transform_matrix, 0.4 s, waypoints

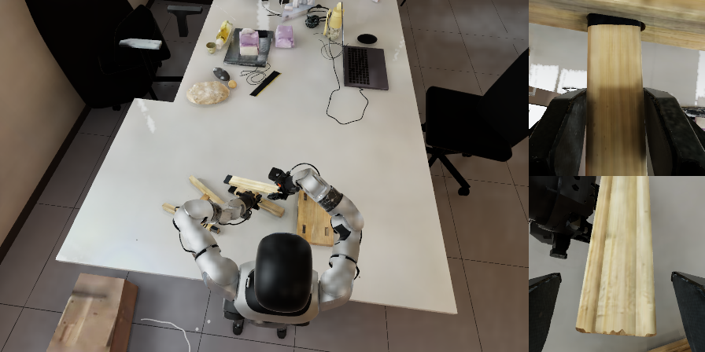R 336 31 174, 18 56 -81, 94 -33 -2, 58. L 368 90 61, 69 -38 -62, 35 92 -17, 26. Camera -146 40 1057, 52 3 -86, 9 -100 3
right matrix: 0.278 0.943 0.182 0.336 0.760 -0.332 0.559 0.031 0.588 -0.017 -0.809 0.174; gripper: 0.058
left matrix: -0.633 0.353 0.689 0.368 0.099 0.919 -0.381 0.090 -0.768 -0.173 -0.617 0.061; gripper: 0.026

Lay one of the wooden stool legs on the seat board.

right matrix: 0.281 0.938 0.201 0.347 0.748 -0.345 0.567 0.056 0.602 -0.008 -0.799 0.158
left matrix: -0.655 0.333 0.678 0.365 0.104 0.929 -0.356 0.098 -0.748 -0.162 -0.643 0.051; gripper: 0.000
